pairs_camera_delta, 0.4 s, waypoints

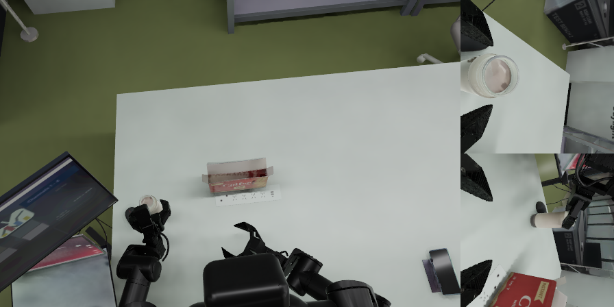R -22 322 1353, -80 -26 54, 49 -81 33, 95. L -327 195 1370, -28 -47 83, 93 -34 13, 95. Camera 1468, -2 -39 -92

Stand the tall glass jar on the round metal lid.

R: rotation rx=+0.0 ry=+0.0 rz=-0.1 grip=-1 | L: position x=+13 y=+28 z=-23 rotation rx=-0.1 ry=+0.0 rz=+0.0
